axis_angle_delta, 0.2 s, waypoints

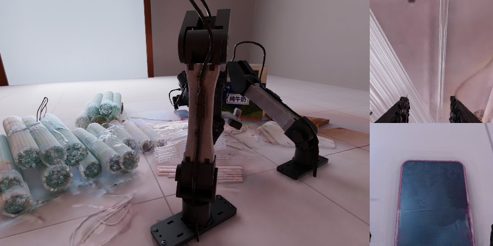R 671 -185 53, 71 -21 -67, -27 -96 2, 93. L 220 -6 68, 3 -2 -100, -85 52 -4, 33. Camera -311 456 383, 78 -52 -34, -55 -83 0

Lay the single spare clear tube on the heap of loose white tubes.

right position: 1.0 -0.4 0.3; rotation: -0.13 -0.85 0.51 2.1; gripper: 9.4
left position: -0.8 0.3 -1.4; rotation: 0.63 0.72 0.29 3.4; gripper: 3.4
